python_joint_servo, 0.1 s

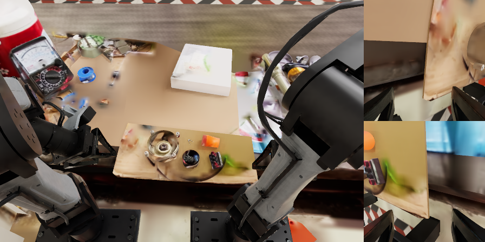R joints -55 94 43 -67 -25 -58, 135 -230 34, 11 59 -80, -4 -80 -60, 60. L joints 35 79 32 -57 32 34, 159 161 35, 14 -56 -82, 3 -82 57, 59. Camera -134 -47 580, 59 3 -81, 3 -100 -1
right.servo_j([-0.966, 1.647, 0.754, -1.169, -0.439, -1.007])
right.gripper.move(0.060)
left.servo_j([0.607, 1.387, 0.562, -0.987, 0.565, 0.599])
left.gripper.move(0.059)

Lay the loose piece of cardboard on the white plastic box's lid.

right.servo_j([-1.025, 1.692, 0.763, -1.208, -0.429, -1.142])
left.servo_j([0.688, 1.426, 0.523, -1.047, 0.595, 0.788])
left.gripper.move(0.060)
